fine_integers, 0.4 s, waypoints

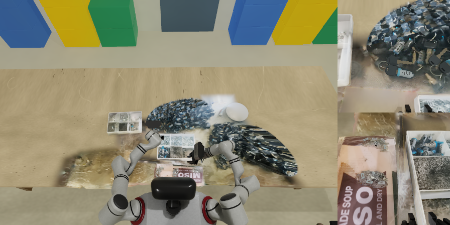R 333 -112 38, 5 57 -82, 100 -4 4, 27. L 493 95 34, 42 -4 -91, -4 -100 2, 26. Camera -97 9 1317, 53 1 -85, 0 -100 -1
33310,-11230,3843,-19192,-18675,-6370,2659,49295,9485,3363,30377,-463,6673,2614

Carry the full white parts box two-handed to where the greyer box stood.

33321,-11176,3812,-19197,-18669,-6408,2280,49360,9360,3337,30359,-548,6701,2281
